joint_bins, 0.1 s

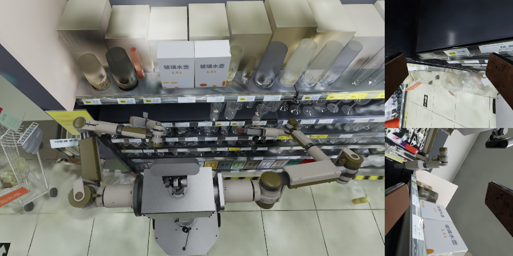R joints -25 8 -95 16 -91 -57, 326 -340 225, -10 93 36, -49 -36 80, 84. L joints -6 75 -116 -67 126 -84, 442 241 163, 51 51 -69, 4 -82 -58, 84. Camera -161 -48 1230, 46 -2 -89, -4 -100 0

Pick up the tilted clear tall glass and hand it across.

122 129 127 133 130 128 255 132 130 129 135 128 126 255
